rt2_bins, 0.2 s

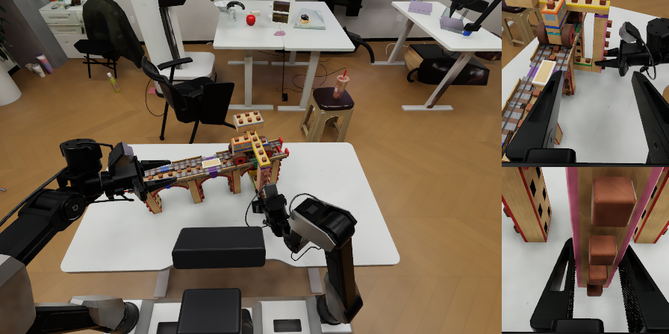R 372 -123 85, 93 24 -27, 25 -97 0, 31. L 281 139 336, 41 -88 -22, -91 -42 -2, 56. Camera -86 -54 804, 62 -4 -78, -4 -100 1

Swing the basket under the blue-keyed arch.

0 129 122 129 129 128 142 178 128 128 128 128 128 128 103
